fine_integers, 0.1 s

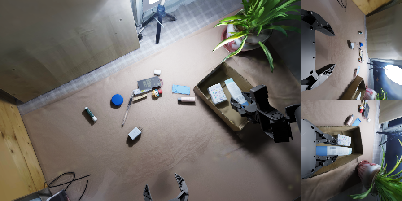R 379 -215 72, 58 -9 -81, -4 -100 9, 44. L 260 223 91, 80 -11 -59, -13 -99 1, 108. Camera 365 207 994, 18 -10 -98, -46 -89 0
37893,-21502,7212,28962,-80,9359,4363,25977,22294,9085,27361,-1805,13937,10800

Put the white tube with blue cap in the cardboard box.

36726,-21195,3617,28973,-901,9041,2844,25977,22294,9085,27361,-1805,13937,10800
